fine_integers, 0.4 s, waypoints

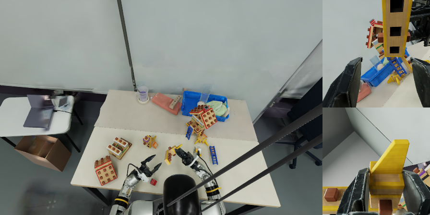R 299 -20 215, 49 78 39, 71 -9 -70, 31. L 247 82 190, 55 -76 35, -52 -64 -57, 47. Camera -103 78 1016, 66 -1 -75, 2 -100 3
29938,-2027,21497,-12369,-956,-11153,3104,24663,8250,18986,11588,-11904,23753,4748

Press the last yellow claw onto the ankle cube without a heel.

29449,-2564,22332,-11573,-660,-10558,0,24995,6666,19773,10678,-12714,23331,4672
